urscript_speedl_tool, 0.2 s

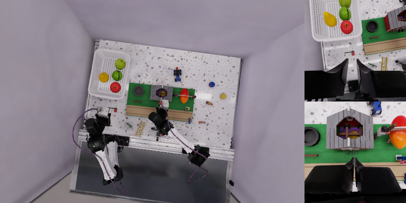R 63 1327 20, 10 61 78, 99 -2 -11, 0. L -292 1191 -32, 19 65 74, 97 0 -25, 25. Camera 1429, -1 100 4, 100 1 0

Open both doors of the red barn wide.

speedl(in_tool([-0.019, -0.030, 0.018, 0.03, -0.19, 0.01]), a=5) # right
rq_move(255) # right
speedl(in_tool([0.000, 0.000, 0.000, 0.00, 0.00, 0.00]), a=5) # left
rq_move(182) # left
